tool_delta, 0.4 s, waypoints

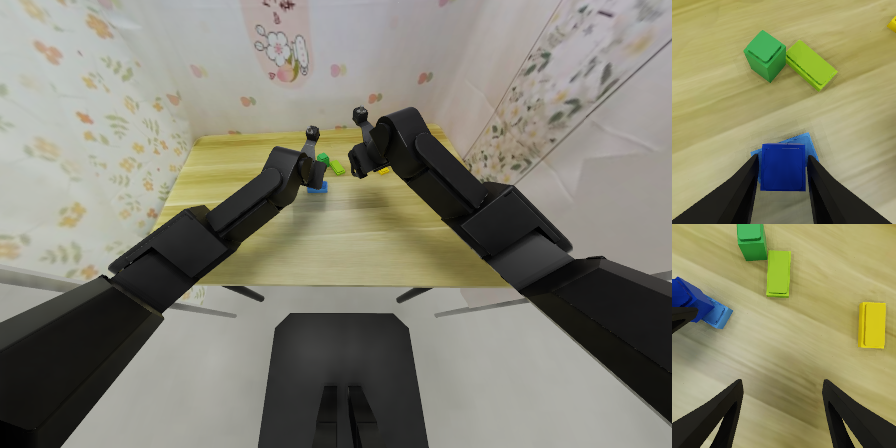R 74 360 383, -22 90 38, 87 0 50, 60. L -63 406 396, 20 80 57, 94 0 -33, 37. Base. Camera 466, 0 86 50, 100 0 0

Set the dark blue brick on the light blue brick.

R530501530499501503499 L471511479493498504514 B500500498
